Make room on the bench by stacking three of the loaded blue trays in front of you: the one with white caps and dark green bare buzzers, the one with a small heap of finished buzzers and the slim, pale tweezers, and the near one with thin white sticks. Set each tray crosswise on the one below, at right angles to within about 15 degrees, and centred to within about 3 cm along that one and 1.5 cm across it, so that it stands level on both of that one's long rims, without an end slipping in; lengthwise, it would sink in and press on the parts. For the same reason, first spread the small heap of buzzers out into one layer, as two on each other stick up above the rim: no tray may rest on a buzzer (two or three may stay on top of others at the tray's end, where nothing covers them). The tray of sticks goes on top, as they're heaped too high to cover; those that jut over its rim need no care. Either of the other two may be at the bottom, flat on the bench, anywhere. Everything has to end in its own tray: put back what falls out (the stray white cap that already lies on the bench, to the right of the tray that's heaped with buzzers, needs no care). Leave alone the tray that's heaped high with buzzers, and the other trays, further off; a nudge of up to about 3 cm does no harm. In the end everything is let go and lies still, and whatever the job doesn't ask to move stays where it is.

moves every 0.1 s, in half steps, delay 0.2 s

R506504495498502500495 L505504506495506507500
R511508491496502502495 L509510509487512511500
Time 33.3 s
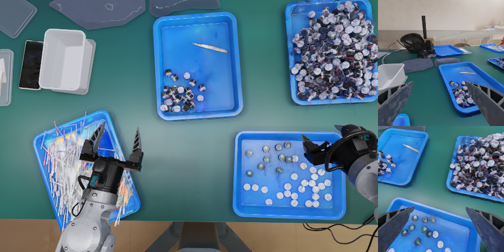C585 R578671260485584552596501526082e625584165 L458668264515527595599498484083e425640128

R519512484494504503500 L514508517484518518489
R524514482492504503500 L516508521482522522489
R517510486494502503500 L510498517491516513493
R519510486494504501491 L507496515493512511492
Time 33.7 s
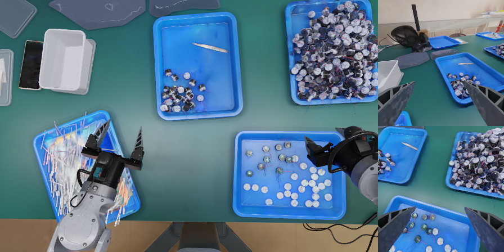C585 R581673258483585549597504525078e625583164 L460672266522541588596506473073e420641134

R520514482494504501491 L511508513487514515493
R522514482492504503495 L513506515487516515500
R524514482492504503500 L511506515487516513492
R524514482492504503500 L511508515487516515492
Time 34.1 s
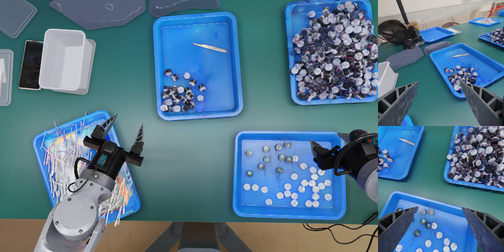C585 R584675255483587546597507523070e624582162 L462673268526550582592512463066e414643144

R524516480492506503500 L512508517487516515500
R517512486494504501500 L509502511493510509500
R517510486494502501491 L507502511493510509493
R518512482492504503491 L511510509487514513493e468486561
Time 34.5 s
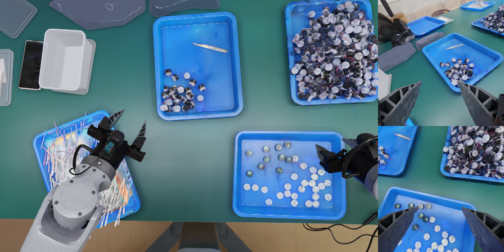C585 R587677252483588543598509520070e624581161 L464674270529559575587516454059e409643153

R526516479492506503494 L509508515485516515500e463480576
R524516478492504503500 L508508517486516517492
R526516479492504503500 L510508517488516517493
R526514479492504503500 L512506517487516515500
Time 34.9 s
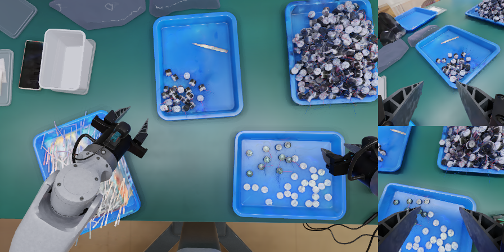C585 R591679249482590540598512517060e624580160 L466677272530570565580519443049e404640166

R517510486494504501500 L507502511493510509500e473466555
R517510486494504501491 L501502514493510513492
R518512482494504503491 L507510509487514515492
R524516480492504503495 L502508518488516519500
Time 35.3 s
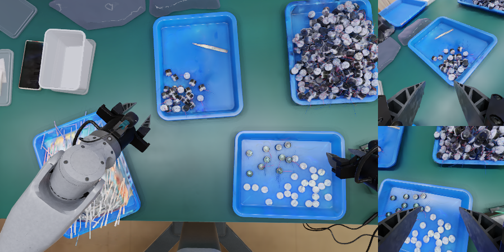C585 R594681246481591537598515515057e623579160 L469679274530577556573519434043e399634180

R524516480492504503500 L500506520488516519493
R524516480492504503500 L502506520488514517493
R526516477490504503500 L502504522490514517500
R517510484494504501500 L499500516495510513500
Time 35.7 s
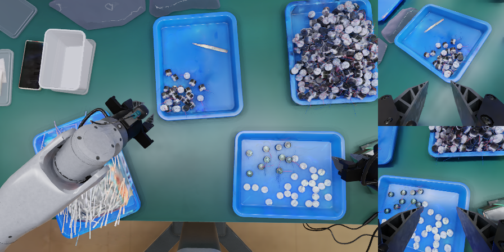C585 R598683243479592533598518512052e623578159 L471681275527586543563519424032e395621196

R517510486494504501491 L503500516493510511493e511452551
R518512482494504503491 L507508511487514513493e518442565
R524514480492504503494 L508506521488516517500
R522514480492504503500 L508504519488514517492
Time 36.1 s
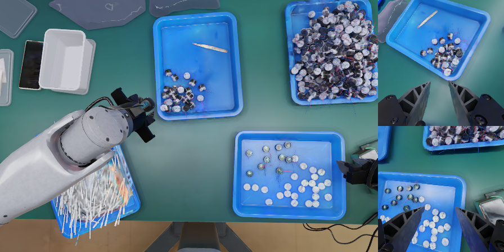C585 R602685240479593529598520508044e623578159 L472683277523591534554518418026e398611208

R522514482492504503500 L508506517487514515492
R518514482492502503500 L505504516489514513495
R515512485494502501500 L505504514493510511500
R513510487494502501491 L505506512493510511493
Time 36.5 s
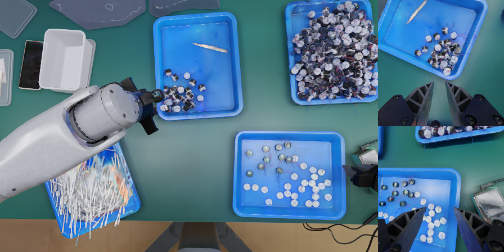C585 R606687237477594525597522505043e623578160 L474684280517596523544514411018e404601220

R513510487494502503491 L505506510491510511493e538456539
R513510487496502502495 L505504510491508511500e540450538
R511510487496502500500 L501502512493508511500
R511508489496502500500 L503504510495508509500
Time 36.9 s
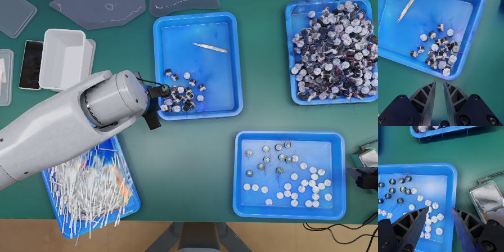C585 R608689235477594523597523503035e623578160 L475686282511598516537511408012e410596226

R509506491 L503504508497506506500
R507506491496502502500 L505504506495506507488e536464523
R505506491 L503504508493508507488e543458526
R507508491 L499502512495508511500
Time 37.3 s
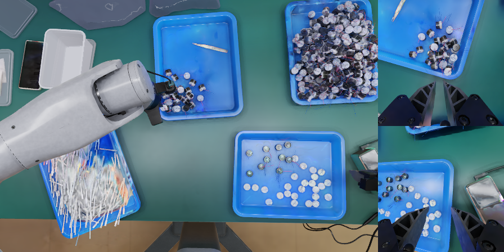C585 R610690234476595522597524502035e623578160 L476687282508599512533509406007e415592231

R505508491496502500500 L499502510497506508500
R505506493 L503504506495506507500
R505504493 L503504506495506507500e542470518
R507504493498502500500 L503504508495506507500e546468518
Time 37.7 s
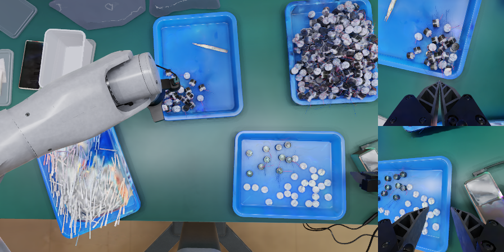C585 R611691232476595520597524500035e623578160 L476687284503600507527505404000e423586235

R505504493 L497500510499506508500
R505504493498502502500 L499502506499504506500
R505506493 L502504504494506505500
R507506493496500500500 L503504506495506507500e543482512
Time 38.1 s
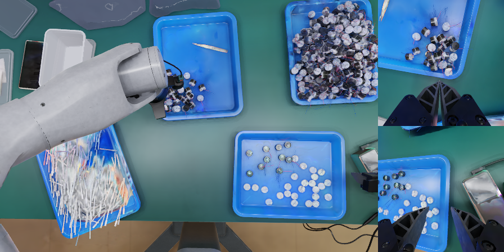C585 R612691232475595520597525500035e623578161 L477688285500600504524504403000e431582238

R505506493 L503504508495506507500e545480512
R506504495 L499502510497508508500
R504504496498502500500 L499502508499504506500
R502502498
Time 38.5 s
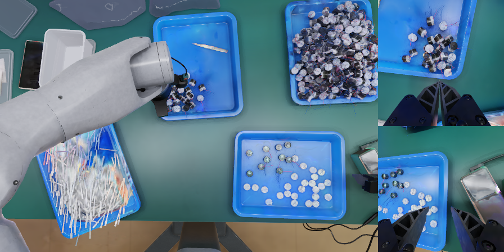C585 R613692231475595518597525499035e623579161 L478689285497600500520500402000e436580240

R502502498
hold
hold
hold
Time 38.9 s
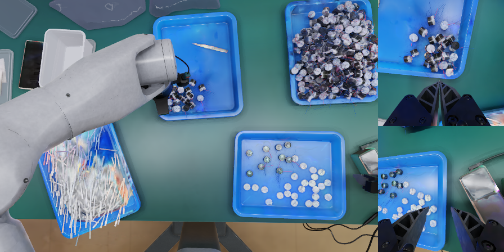C585 R613692231475595518597525498035e624579161 L478689286495600499519500402000e439581241

hold
L495530494498502504500
L493560493497506510500
L493578489497506512500
L499548492499504508500
L497540494
L496542502
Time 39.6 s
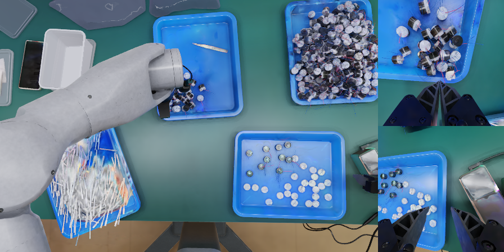C585 R613692231475595518597525498035e624579161 L477699285489599498516500401000e443586242

L502534500
L512514501
L520510504e526502504
L523516506e533506505
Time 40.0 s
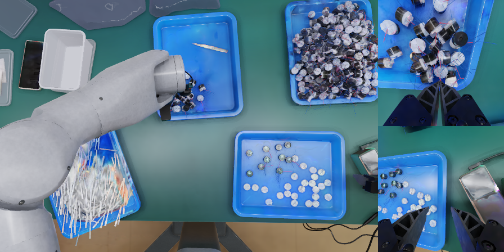C585 R613692231475595518597526498035e624579161 L477706284488599498515500401000e446591243

L540510498500502500517
L561504486500500500517
L567500482502502500513
L569500488501502494500
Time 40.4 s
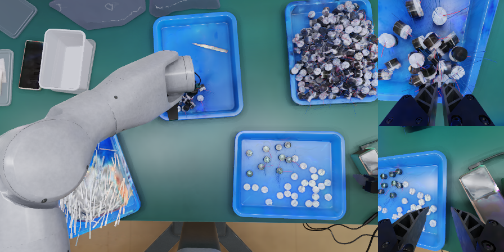C585 R613692231475595518597526498035e624579161 L483708284488599498516500401010e451592244

L576500493501500490500
L572500495501500490500
L571500503501502490500
L572500515501500490500e550512497
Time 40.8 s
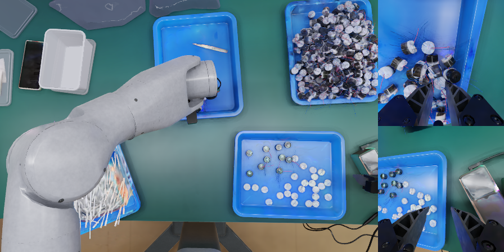C585 R613692231475595518597526498035e624579161 L496708282491600499516500401017e457594244

L568500516501500490500e550510495
L562500520501502492500
L564500522501500492500
L562500520501500492500
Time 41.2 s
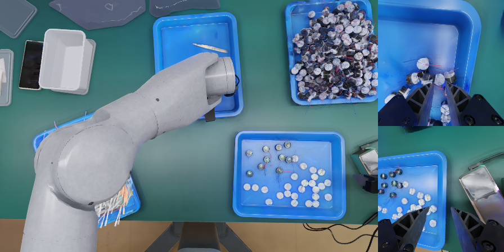C585 R613692231475595518597526498035e624579161 L511708285499600499516499401017e466597243

L541478512
L525456510
L485458509
L450472505
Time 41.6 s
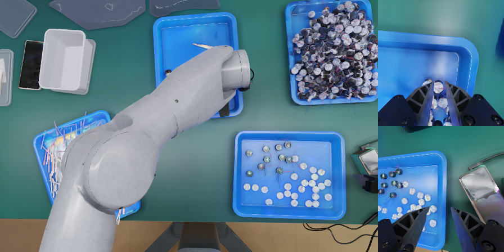C585 R613692231475595518597526498035e624579161 L519704288502600499516499401017e470598242

L432482504
L432486506500500504500
L428494509501502506500
L425500511501500508500
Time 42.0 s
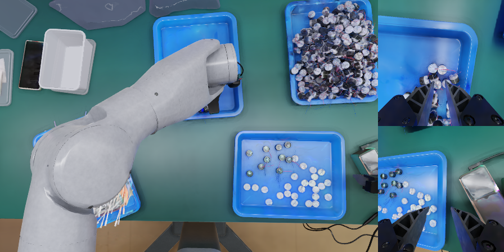C585 R613692231475595518597526498035e624579161 L509700289501600500515499401017e464592243

L448500507
L450500505499500506500
L436498508499502506500
L423498511499502508500
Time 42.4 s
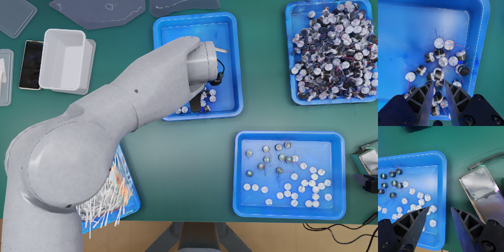C585 R613692231475595518597526498035e624579161 L497700290496600499515500401017e458590244

L448498507
L450500507500500504500
L436500508501500506500
L421500509499500508500
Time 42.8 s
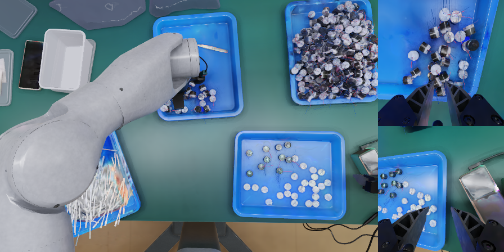C585 R613692230475595518597526498035e624579161 L486700291492600499514500401017e454588244

L450500507
L470520503
L480540500
L504534498
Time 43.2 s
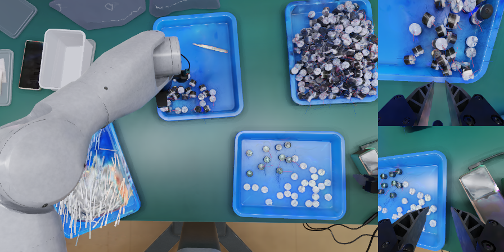C585 R613692230475595518597526498035e624579161 L475701293489599498513500401017e451588243

L534514501
L546510500
L539516492
L552512495
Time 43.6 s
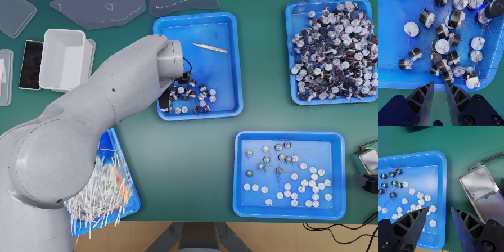C585 R613692230475595518597526498035e624579161 L478706293488599498514500401017e454593244

L571504503e540530498
L569500506e542528498
L569502510501500494500
L572500517501500492500
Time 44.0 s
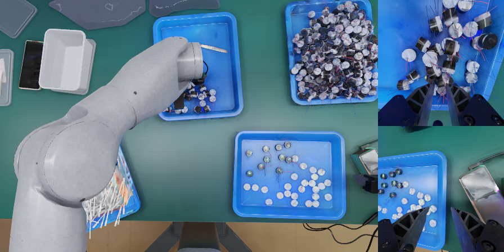C585 R613692230475595518597526498035e624579161 L489708292488599498514500401017e461597243

L578500521501500490500
L552500515501500494500
L553500507501500494500
L565500504501500490500
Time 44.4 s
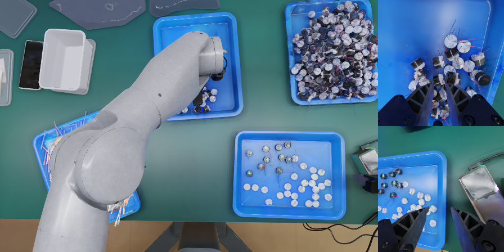C585 R613692230475595518597526498035e624579161 L501708296493600499514500401017e470603242

L566502500501502490500
L564502500501500490500
L572500501503500488500
L564500500501500490500
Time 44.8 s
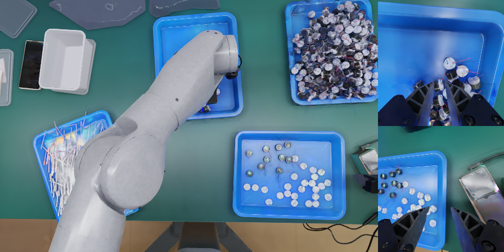C585 R613692230475595518597526498035e624579161 L511708296498600499514500401017e476606240

L538460500
L518420502
L481420510502500500506e439424532
L449446509502498502506e426444527
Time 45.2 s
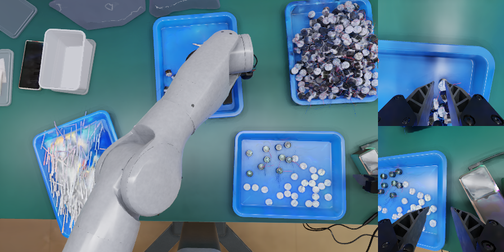C585 R613692230475595518597526498035e624579161 L521704295503600499514499401017e480607238

L438462502498494502500
L460474502
L460474504500498502506
L446470501500496502506
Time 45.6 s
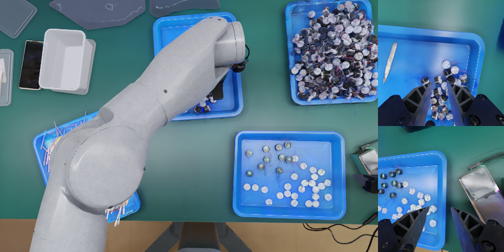C585 R613692230475595518597526498035e624579161 L511693297500600500516500401022e467595243

L436464508500494504500
L458474506
L466480503500498502506
L466482501500498502506
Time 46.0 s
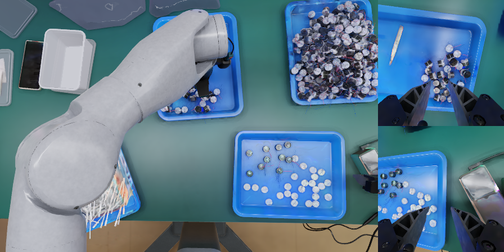C585 R613692230475595518597526498035e624579161 L502688297498600499518500402028e460589244

L464480503
L472484503500500502500
L478488502e498480498
L484490501500498502500e502480498
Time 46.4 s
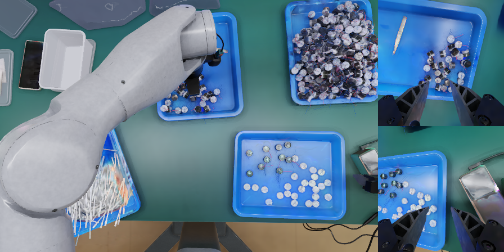C585 R613692230475595518597526498035e624579161 L496685297497600499519500402033e457586243

L482490504
L486492503
L484492501
L484492501
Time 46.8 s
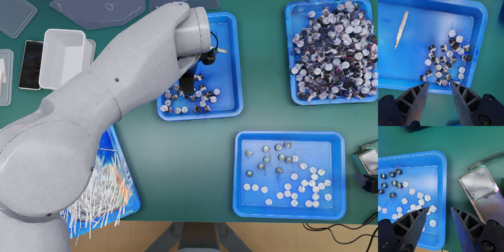C585 R613692230475595518597526498035e624579161 L493683297496600499520500402033e455583243

L490494503
L496496502e508492499
Le510494499
L498498504
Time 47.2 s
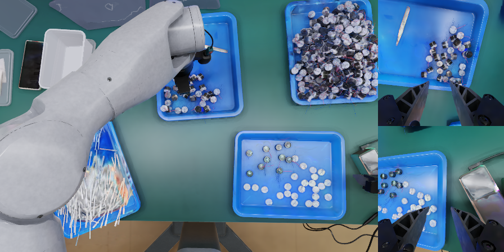C585 R613692230475595518597526498035e624579161 L491682297496600498521499402033e454581243

hold
hold
hold
hold
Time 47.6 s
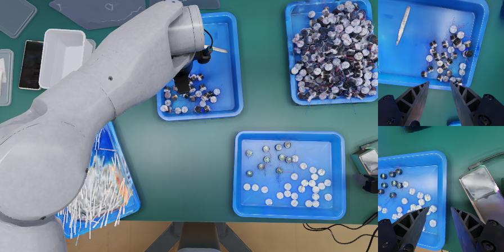C585 R613692230475595518597526498035e624579161 L491682297496600499520500402033e455581243

L517522490500502502476
L530546479498502504476
L541562468496504504486
L528544479
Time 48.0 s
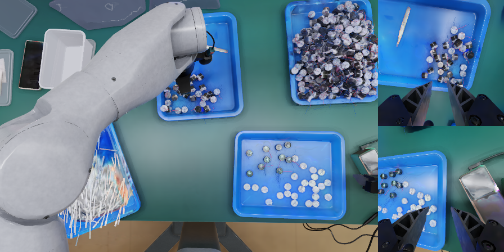C585 R613692230475595518597526498035e624579161 L494686296494600499520500402011e457583243

L528542477498504502500
L532550479
L541562468498504502500
L528544477
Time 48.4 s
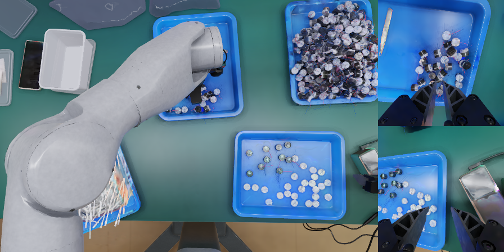C585 R613692230475595518597526498035e624579161 L500696292492600499517500401009e462589243

L515534489
L504534500e522520496
L504536498e524522496
L502532500
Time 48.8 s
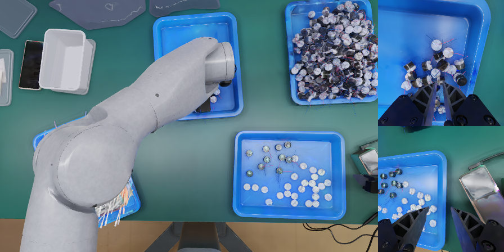C585 R613692230475595518597526498035e624579161 L504704289493600498517499401009e466596243

L532518499502502498500
L560508494501502494500
L564502494501500492500
L564502494501500492500
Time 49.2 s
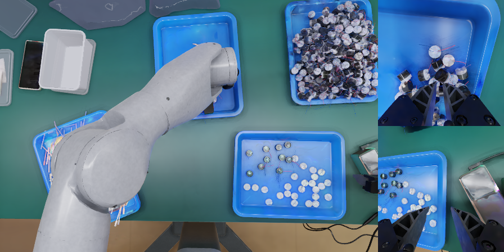C585 R613692230475595518597526498035e624579161 L510708289494600499515500401009e471600242

L568500496501500492500
L564500494499500492500
L538462494500492496500
L518422498500484498500
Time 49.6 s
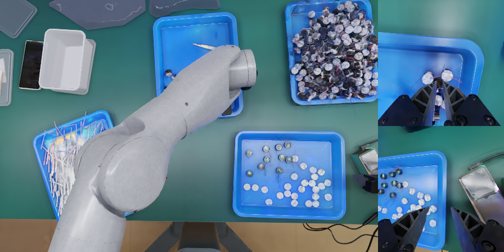C585 R613692230475595518597526498035e624579161 L522708288500600500516500401009e476600241

L495418494502478498508
L478440482502474500508
L471452467498474500514
L475452468498474498510
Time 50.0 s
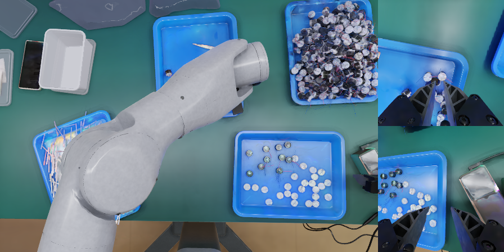C585 R613692230475595518597526498035e624579161 L522695286500600501531501405016e471593242

L473452468498474498514
L465452473502476502509
L475472486502486502505
L490490497e498482496
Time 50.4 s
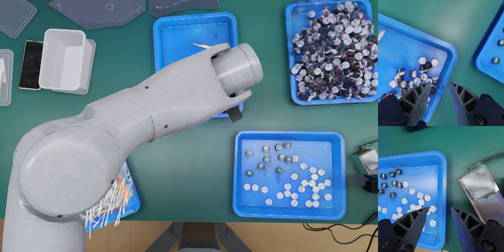C585 R613692230475595518597526498035e624579161 L518686279501600500549500413033e462584243

Le508492497
hold
hold
hold
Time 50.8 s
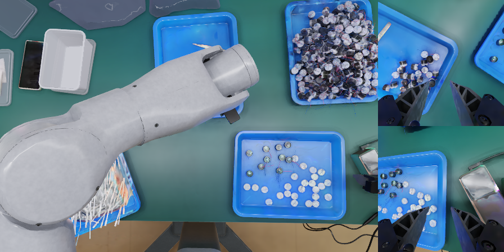C585 R613692230475595518597526498035e624579161 L516684279501600500550500414033e460580243

hold
L506504475500486496500
L514508453499472492500
L517508440499466490500
L517506440501466490500e495464492
L512508439501466490500e495468492
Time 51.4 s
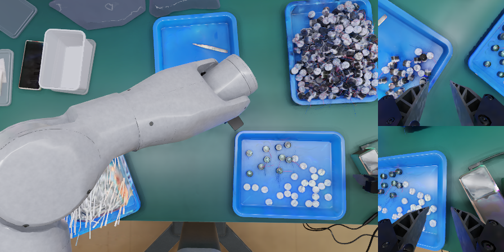C585 R613692230475595518597526498035e624579161 L519685273505600500562497422033e458578242

L511508441501468492500
L512510439499466492500
L514510438499466490500
L516508436501466488500e462530506
